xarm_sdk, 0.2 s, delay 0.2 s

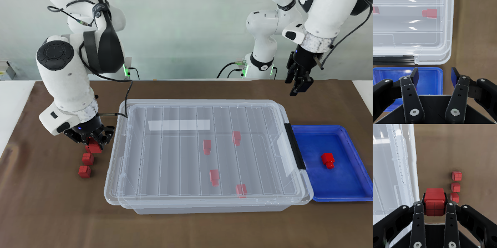R 660 -294 232, 0 -4 -100, -2 -100 4, 32. L 482 335 304, 0 0 -100, -100 0 0, 56. Camera 1062 -44 886, -59 4 -80, 2 100 3
right.set_servo_cartesian([659.5, -294.0, 231.6, 177.9, 0.1, -1.1])
right.set_gripper_position(306)
left.set_servo_cartesian([482.3, 335.2, 304.3, -180.0, 0.1, -90.2])
left.set_gripper_position(548)

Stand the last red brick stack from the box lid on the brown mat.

right.set_servo_cartesian([680.4, -346.6, 180.2, 180.0, 0.3, -0.1])
right.set_gripper_position(0)
left.set_servo_cartesian([482.2, 335.2, 304.3, -180.0, 0.2, -90.2])
left.set_gripper_position(546)
